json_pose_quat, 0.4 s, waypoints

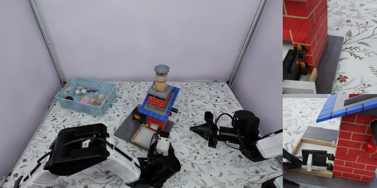R 248 -188 129, 37 91 -20, 93 -34 13, 0. L 230 -71 50, 93 -27 -25, -28 -96 1, 48. Camera -184 17 678, 77 1 -64, 1 -100 -1
{"right": {"position": [0.248, -0.188, 0.129], "rotation": [0.319, -0.612, -0.475, -0.546], "gripper": 0.000}, "left": {"position": [0.230, -0.071, 0.050], "rotation": [0.088, 0.783, -0.109, 0.606], "gripper": 0.048}}

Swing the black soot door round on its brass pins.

{"right": {"position": [0.248, -0.188, 0.130], "rotation": [0.318, -0.612, -0.475, -0.546]}, "left": {"position": [0.243, -0.040, 0.055], "rotation": [0.095, 0.783, -0.115, 0.603]}}
